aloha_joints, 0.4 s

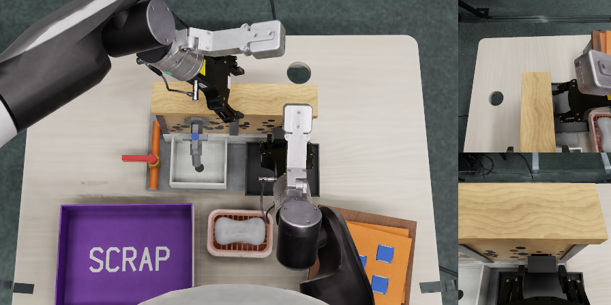R joints -14 -2 -22 -108 14 44 -32, 412 -102 113, 73 -2 -69, -3 -100 0, 47. L joints -84 24 101 -72 -46 29 -48, 467 -14 224, -1 -51 -86, -100 3 0, 68. Camera 145 -1 1092, 25 0 -97, -1 -100 0
[-1.473, 0.417, 1.769, -1.263, -0.806, 0.513, -0.843, 0.98, -0.239, -0.043, -0.378, -1.878, 0.236, 0.765, -0.564, 0.68]

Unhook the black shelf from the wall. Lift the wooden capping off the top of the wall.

[-1.446, 0.406, 1.781, -1.242, -0.795, 0.494, -0.829, 1.00, -0.196, 0.017, -0.415, -1.844, 0.339, 0.730, -0.631, 0.70]
